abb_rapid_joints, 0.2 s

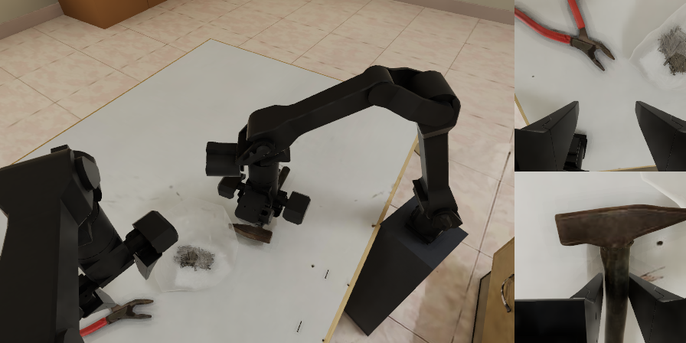R joints 51 115 84 -60 0 -67, 234 -25 38, 0 -1 -100, 88 47 0, 17. L joints -12 77 66 -81 0 -21, 198 268 148, -3 0 -100, 17 -99 -1, 51. Camera -69 223 625, 53 -40 -75, -61 -79 0
T_ROB_R: MoveAbsJ [51.1,114.7,83.9,-59.6,0.4,-67.1], vmax, fine, tool0;
T_ROB_R: g_MoveTo 17.3;
T_ROB_L: MoveAbsJ [-11.5,76.7,66.1,-81.2,0.1,-21.5], vmax, fine, tool0;
T_ROB_L: g_MoveTo 51.4;

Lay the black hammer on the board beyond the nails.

T_ROB_R: MoveAbsJ [54.1,114.8,83.9,-59.2,0.9,-80.7], vmax, fine, tool0;
T_ROB_R: g_MoveTo 0.0;
T_ROB_L: g_MoveTo 52.2;
